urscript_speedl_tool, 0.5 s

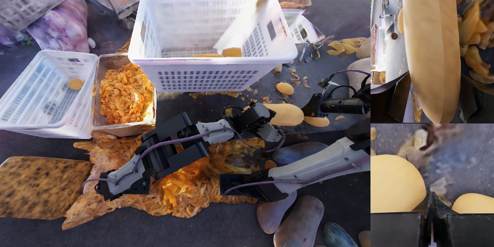R 556 540 240, -24 86 45, 97 25 5, 0. L 334 516 223, 86 41 31, -14 77 -62, 71. Camera 564, 0 95 32, 100 0 0

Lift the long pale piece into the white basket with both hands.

speedl(in_tool([-0.018, -0.073, 0.023, 0.19, -0.10, 0.02]), a=5) # right
rq_move(255) # right
speedl(in_tool([0.015, -0.017, -0.037, 0.09, -0.06, -0.03]), a=5) # left
rq_move(68) # left
